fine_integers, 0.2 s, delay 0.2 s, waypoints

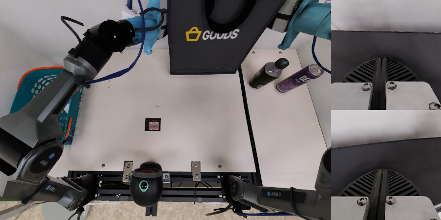R 532 -317 291, 81 42 -41, -35 -21 -91, 0. L 533 -37 251, 70 -58 -42, 31 -28 91, 0. Camera 140 -26 583, 28 1 -96, 1 -100 -1
53212,-31728,29071,-17787,10553,-7088,0,53295,-3737,25064,18590,8589,5654,0

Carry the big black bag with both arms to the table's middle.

50044,-22877,29302,-17915,9949,-6307,0,49288,-2121,26635,18224,8282,5589,0
